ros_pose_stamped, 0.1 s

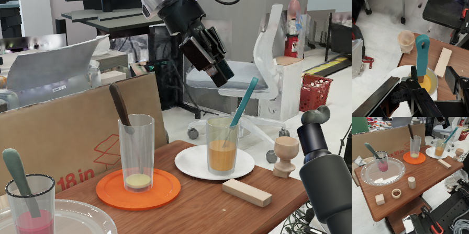R 597 -187 199, -56 -23 -80, -39 92 1, 44. Camera 72 489 434, 65 -68 -35, -72 -69 0
pose: {position: {x: 0.5970, y: -0.1873, z: 0.1993}, orientation: {x: 0.191, y: -0.929, z: 0.061, w: 0.311}}
gripper: {position: 0.0444}

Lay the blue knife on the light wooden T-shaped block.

pose: {position: {x: 0.5968, y: -0.1928, z: 0.1982}, orientation: {x: 0.217, y: -0.923, z: 0.070, w: 0.309}}
gripper: {position: 0.0443}
